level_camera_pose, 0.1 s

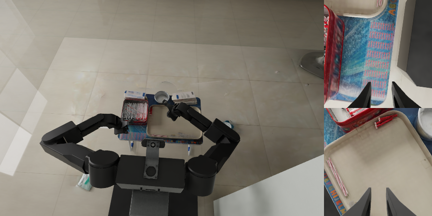R 64 1110 627, -38 89 26, 55 -1 84, 19. L -217 1150 527, 43 90 3, 8 -1 -100, 26. Camera 1248, 1 85 52, 100 -1 0
R516777407462589526555499584019 L446787382543590503508499400026

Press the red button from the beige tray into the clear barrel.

R517776406461589525553499585020
